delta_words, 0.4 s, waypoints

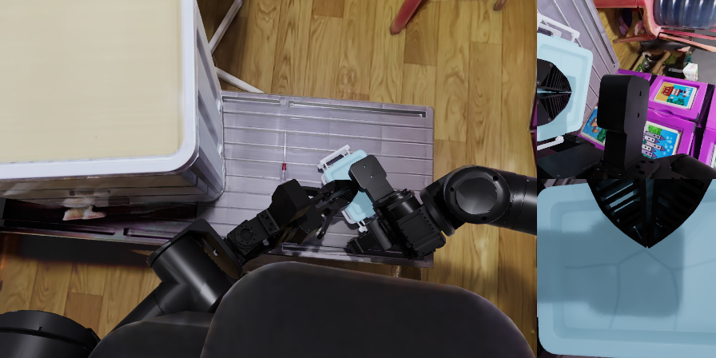R 219 823 47, 1 100 -1, 86 0 51, 92. L 150 731 118, 83 35 44, 52 -17 -84, 0. Camera 832, 0 98 19, 100 0 0

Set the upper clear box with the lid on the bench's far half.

R left 3 up 29 away 6 tipaway 0 open 2 L left 4 up 13 near 2 tipaway 0
